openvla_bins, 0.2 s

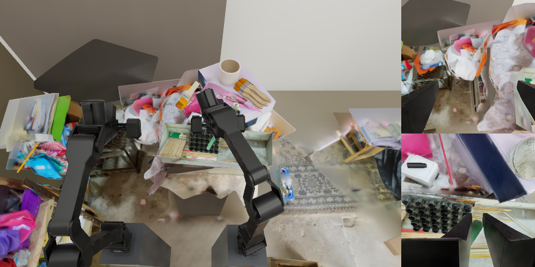R 70 -28 872, 13 2 99, 99 -4 -13, 10. L -285 -36 800, -1 -28 96, 100 2 1, 86. Camera 864, 1 -51 -86

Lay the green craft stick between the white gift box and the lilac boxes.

112 119 116 127 126 113 20 128 128 128 128 128 128 255
